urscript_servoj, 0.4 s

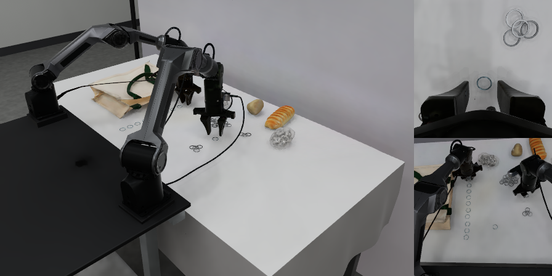R joints 22 140 -101 -2 57 -3, 414 -97 36, 3 -5 -100, -50 86 -6, 36. L joints -17 152 -123 10 61 -36, 513 189 17, 11 8 -99, -28 96 4, 21. Camera -383 -967 727, 56 64 -52, 75 -66 0
servoj([0.3811, 2.4504, -1.7573, -0.0308, 0.9910, -0.0532]) # right
rq_move(163) # right
servoj([-0.2911, 2.6532, -2.1547, 0.1713, 1.0682, -0.6276]) # left
rq_move(201) # left

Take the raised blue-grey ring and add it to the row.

rq_move(159) # right
servoj([-0.2911, 2.6563, -2.1582, 0.1713, 1.0682, -0.6276]) # left
rq_move(223) # left
